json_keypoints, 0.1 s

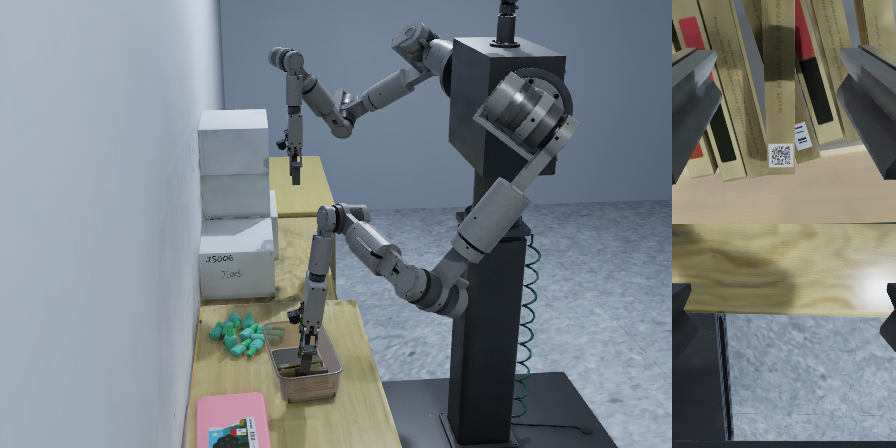R 399 -474 290, 1 -1 -100, 3 -100 1, 74. L 418 179 58, 15 0 -99, 0 -100 0, 50. Camera 512 1774 972, -10 -93 -34, -99 10 0
{"right": {"points": [397.7, -473.1, 410.4, 397.4, -427.1, 289.9, 400.0, -521.2, 290.8]}, "left": {"points": [399.9, 179.2, 176.6, 417.9, 143.8, 58.1, 418.1, 213.4, 57.8]}}

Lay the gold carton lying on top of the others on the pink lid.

{"left": {"points": [399.4, 178.1, 170.5, 417.5, 146.9, 52.0, 417.7, 208.5, 51.8]}}
